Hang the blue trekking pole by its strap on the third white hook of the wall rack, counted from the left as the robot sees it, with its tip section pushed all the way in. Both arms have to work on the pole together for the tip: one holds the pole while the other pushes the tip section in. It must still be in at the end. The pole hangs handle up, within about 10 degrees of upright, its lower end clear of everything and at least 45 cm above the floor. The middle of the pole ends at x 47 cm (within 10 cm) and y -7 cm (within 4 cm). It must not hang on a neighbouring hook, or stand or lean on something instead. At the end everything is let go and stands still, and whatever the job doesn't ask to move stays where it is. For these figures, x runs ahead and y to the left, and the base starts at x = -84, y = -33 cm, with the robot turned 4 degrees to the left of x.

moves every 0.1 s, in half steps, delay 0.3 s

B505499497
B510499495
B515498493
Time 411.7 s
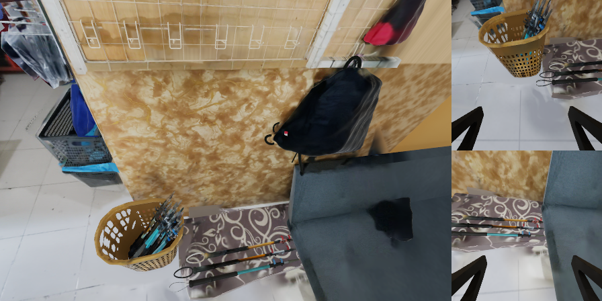C550 R614744257497554584597482515099e639721143 L473747228474556579596516521099e492721113

B519498492
B521497491
B521497491
B521497491
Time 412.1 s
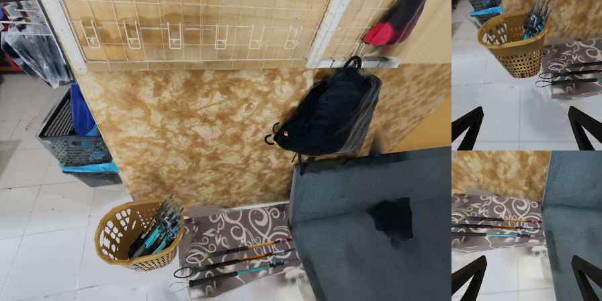C550 R615744259497554584597482514099e639721144 L474747231474556579597516520099e492721115

B521496491
B521496492
B521496492
B521496492
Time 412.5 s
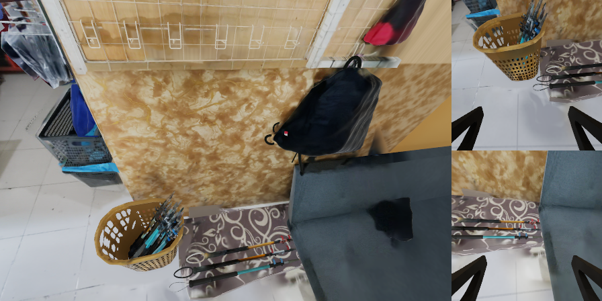C550 R617744263499554584598482513099e639721147 L476747238476556579597516518099e492721122

B521497492
B521497491
B521497491
B521497491
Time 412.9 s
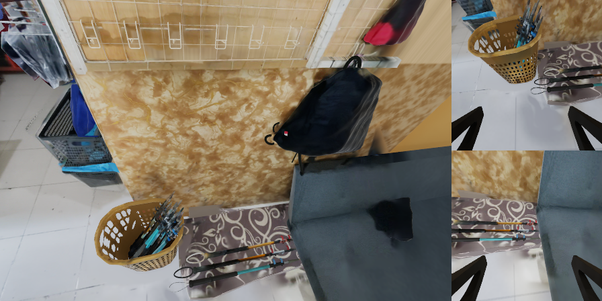C550 R620744267500554584598482511099e640721151 L479747244477556580597516517099e492721128

B521497492
B521496492
B521496492
B521496491
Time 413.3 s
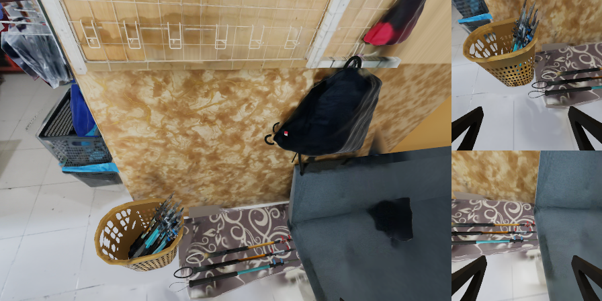C550 R623744272502554584598482509099e641721156 L481747252479556580598516515099e493721135

B521497491
B521497491
B521497491
B521497492
